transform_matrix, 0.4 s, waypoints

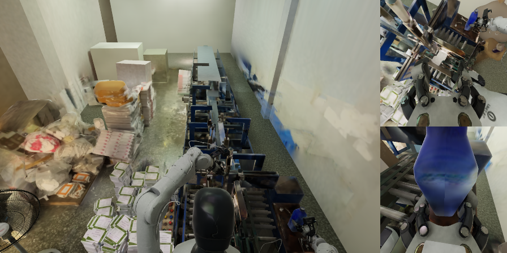R 432 -651 346, 96 24 -16, 24 -97 -2, 71. L 450 -102 787, 36 -62 -70, -87 -50 -1, 65. Camera -373 61 1634, 83 2 -55, 3 -100 0
right matrix: 0.163 0.241 0.957 0.432 0.023 -0.970 0.241 -0.651 0.986 -0.018 -0.163 0.346; gripper: 0.071
left matrix: 0.342 -0.868 0.361 0.450 -0.608 -0.497 -0.619 -0.102 0.717 -0.008 -0.697 0.787; gripper: 0.065

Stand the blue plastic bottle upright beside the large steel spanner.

right matrix: 0.167 0.242 0.956 0.430 0.023 -0.970 0.242 -0.651 0.986 -0.019 -0.168 0.335; gripper: 0.031
left gripper: 0.066
